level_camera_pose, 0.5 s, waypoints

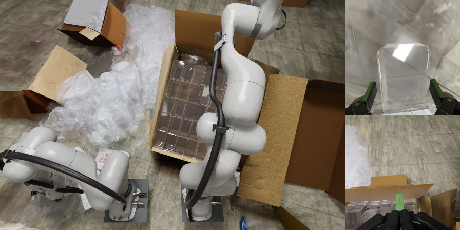R 377 461 851, 19 66 73, 96 2 -27, 0. L -734 1348 229, 0 100 0, -40 0 92, 91. Camera 1380, 2 84 54, 100 -2 0
R594615463519566573596502473000 L317837307500600500460500592091

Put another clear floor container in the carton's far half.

L316838307500600500461500592045
